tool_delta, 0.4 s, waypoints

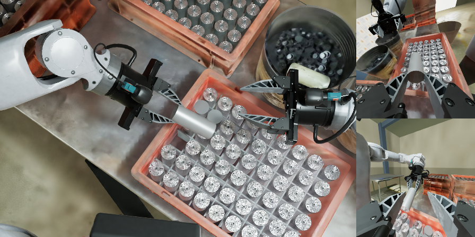R 126 696 245, -99 2 11, 11 0 99, 48. L -7 755 244, 77 60 -22, -44 25 -86, 32. Camera 999, 0 96 29, 100 0 0

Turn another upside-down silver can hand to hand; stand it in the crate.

R500500500500500500499 L498496491513528482488
